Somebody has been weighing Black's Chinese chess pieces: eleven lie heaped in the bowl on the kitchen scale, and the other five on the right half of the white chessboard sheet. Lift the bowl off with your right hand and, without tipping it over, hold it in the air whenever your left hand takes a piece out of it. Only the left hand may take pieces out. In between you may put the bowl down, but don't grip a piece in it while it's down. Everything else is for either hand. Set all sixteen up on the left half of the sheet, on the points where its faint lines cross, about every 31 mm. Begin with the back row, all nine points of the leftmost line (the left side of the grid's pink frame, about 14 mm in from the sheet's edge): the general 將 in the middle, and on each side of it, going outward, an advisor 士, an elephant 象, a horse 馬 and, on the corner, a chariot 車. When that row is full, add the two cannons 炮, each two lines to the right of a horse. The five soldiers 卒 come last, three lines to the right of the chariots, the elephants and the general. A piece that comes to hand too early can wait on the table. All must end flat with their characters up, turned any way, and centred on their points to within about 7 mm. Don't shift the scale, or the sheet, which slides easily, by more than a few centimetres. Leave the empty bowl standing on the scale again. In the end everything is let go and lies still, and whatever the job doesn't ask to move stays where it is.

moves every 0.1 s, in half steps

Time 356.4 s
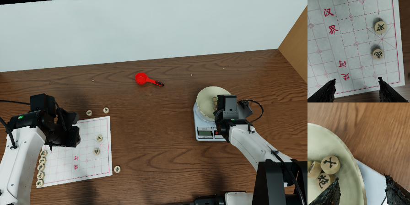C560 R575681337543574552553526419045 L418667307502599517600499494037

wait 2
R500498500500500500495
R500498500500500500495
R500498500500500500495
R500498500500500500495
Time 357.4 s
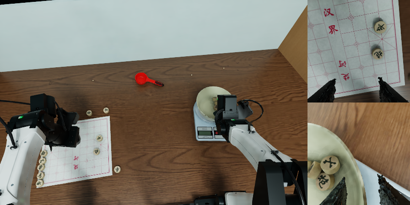C560 R575681337543574552553525419031 L418667307502599517600499494037

R500498500500500500495
R500498500500500500495
R500498500500500500495
R500498502502500500495
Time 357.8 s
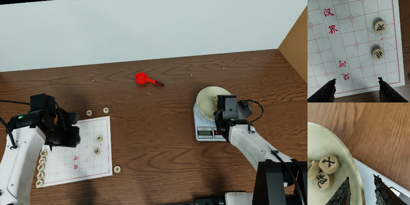C560 R575681337543574551553525419024 L418667307502599517600499494037

R502496502502500500495
R502498502502500500495
R500496502502500500495
R500498502502500500495
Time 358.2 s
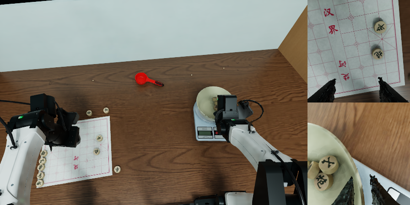C560 R575681337543574551553525419017 L418667307502599517600499494037

R500498502502500500495
R500498502500500500495
R500498500500500500495
R500498500500500500495
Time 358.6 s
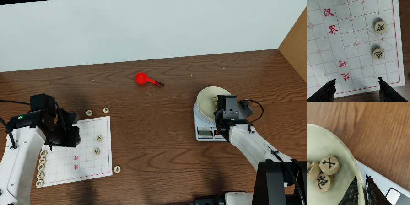C560 R575681337543574552553525419009 L418667307502599517600499494037

R500498500500500500495
R500498500500500500495
R500498500500500500495
R500498500500500500495
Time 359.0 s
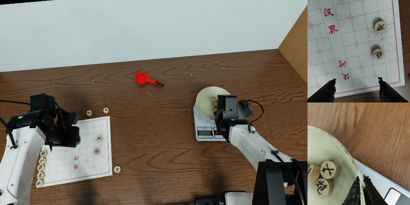C560 R575681337543574552553525419006 L418667307502599517600499494037

R500498500500500500495
R500498500500500500508
hold
hold
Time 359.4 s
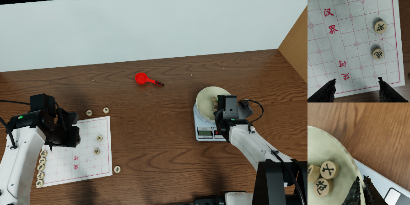C560 R575681337543574552553525419006 L418667307502599517600499494037

hold
R500498502500500500490
hold
hold
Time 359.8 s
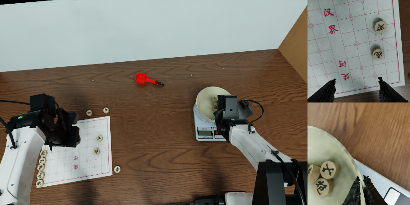C560 R575681337543574552553525419006 L418667307502599517600499494037

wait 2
R499484508504500500495
R499470514510500499495
R500456516512500499495
R500444520514500499495
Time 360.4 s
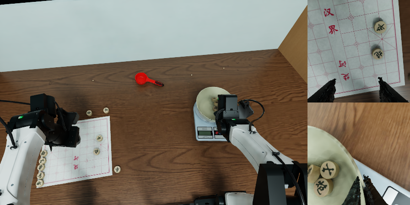C560 R575680337543574551553525419006 L418667307502599517600499494037

R489444513510496501495
R477452506506492501495
R450470499504482500495
R423482502506472501495
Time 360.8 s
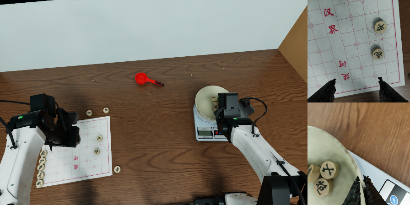C560 R573676335542575551555524420006 L418667307502599517600499494037

R429488503506474501495
R429502491502474500495
R423514482498472500495
R430516481498476500495
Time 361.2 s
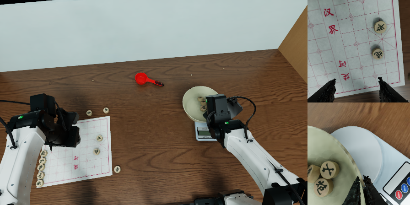C560 R560674335532574559568525431006 L418667307502599517600499494037

R430516481498476500495
R424516480500474500495
R434514481500476500495
R429512483500476500495
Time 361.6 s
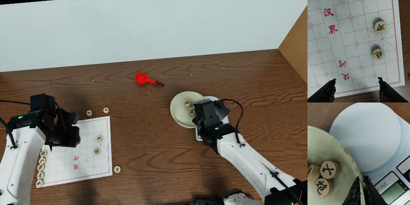C560 R548676333524575562577524441006 L418667307502599517600499494037

R423510486502474500495
R431510489502478500495
R431512489502478500495
R425514486502476500495
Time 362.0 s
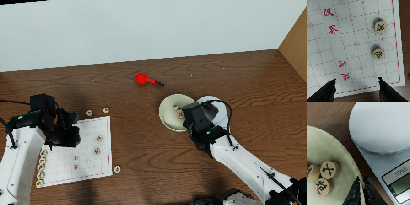C560 R538676332516574565584525451006 L418667307502599517600499494037

R433516487500478500495
R431520487498478500495
R423520488498476500495
R429516491500478500495
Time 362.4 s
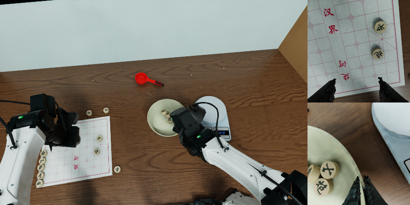C560 R526678329507575566590524464006 L418667307502599517600499494037

R424510494502476502495
R416502498502474502495
R422502498502476502495
R417498502504476504495
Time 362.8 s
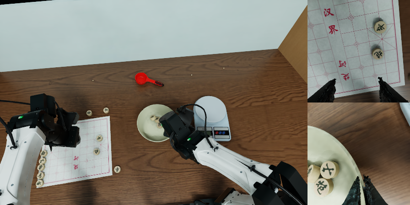C560 R515680328499575566594523475006 L418667307502599517600499494037

R417496504504478504495
R417496502504478504495
R438494502504484504495
R447494503504486504495
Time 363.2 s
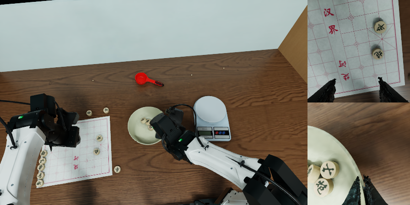C560 R507680327493575565596523484006 L418667307502599517600499494037

R449494503504486504495
R447494503504486504495
R450494501504486504495
R453494503504488504495
